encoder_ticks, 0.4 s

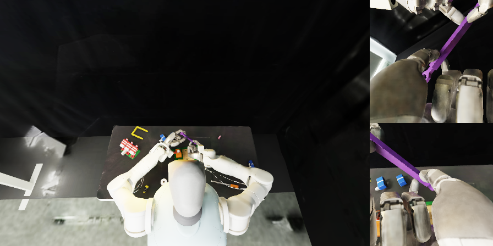R joints 62 -46 7 104 107 -17 23, 513 -58 167, 97 22 -6, 21 -78 59, 8, tips -32 -88 197, -30 -100 197, -18 -76 102, 2 -77 94, 20 -85 82. L joints 47 -36 27 84 -56 -11 8, 524 -9 231, 8 -100 -5, 98 8 -20, 10, tips -41 90 191, -41 108 192, -20 77 100, 0 79 94, 18 86 83. Camera -91 25 1366, 54 -2 -84, -2 -100 1
2754,1529,2132,3237,3267,1856,2311,8,-32,-88,197,-30,-100,197,-18,-76,102,2,-77,94,20,-85,82,2587,1639,2357,3006,1412,1928,2136,10,-41,90,191,-41,108,192,-20,77,100,0,79,94,18,86,83

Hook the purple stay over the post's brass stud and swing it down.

2754,1529,2132,3237,3267,1856,2311,19,-35,-83,199,-30,-103,198,-18,-76,102,2,-78,94,20,-85,82,2587,1639,2357,3006,1412,1928,2136,0,-41,90,191,-41,108,192,-21,77,100,0,79,94,18,86,83
